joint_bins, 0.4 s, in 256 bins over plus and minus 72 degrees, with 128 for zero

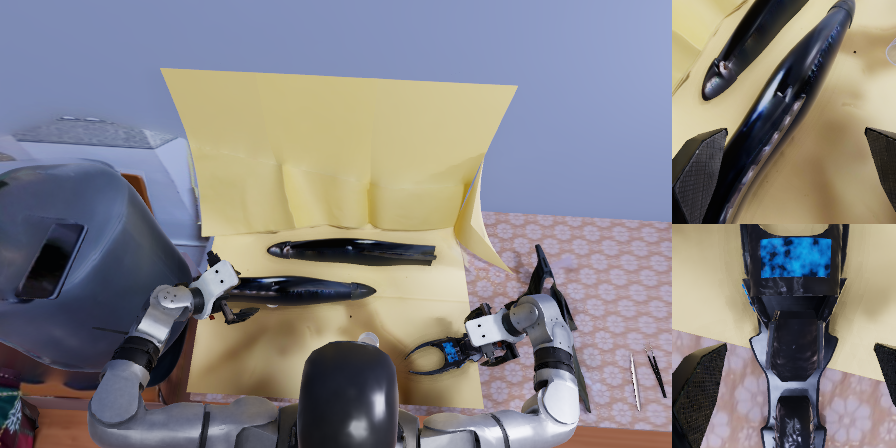R joints -32 -71 33 30 10 -33 84, 212 -259 49, -14 40 -90, 95 32 0, 82. L joints -47 112 -60 -13 -74 4 -46, 255 204 160, 41 -62 -67, -82 -56 2, 79. Camera -23 21 1053, 44 2 -90, 7 -100 1

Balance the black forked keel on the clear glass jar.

127 129 140 124 121 133 113 132 128 128 128 128 128 128 128 248
